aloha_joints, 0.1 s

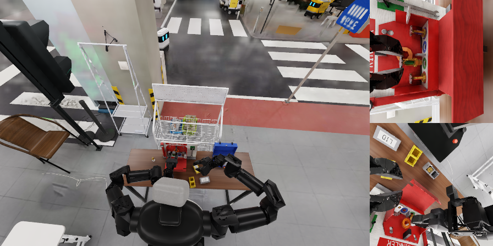R joints -67 -77 76 -127 -10 -3 57, 372 -131 275, 10 57 -81, 67 57 48, 28. L joints -52 41 -84 -121 -97 -4 -79, 511 54 216, 87 -2 -49, 2 100 0, 27. Camera -45 -56 1357, 62 2 -79, 5 -100 1
[-0.913, 0.709, -1.474, -2.108, -1.699, -0.078, -1.386, 0.28, -1.173, -1.344, 1.331, -2.210, -0.174, -0.059, 0.989, 0.28]

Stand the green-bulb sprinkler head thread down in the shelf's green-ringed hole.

[-0.907, 0.713, -1.479, -2.091, -1.703, -0.078, -1.359, 0.00, -1.173, -1.344, 1.331, -2.210, -0.174, -0.059, 0.989, 0.29]
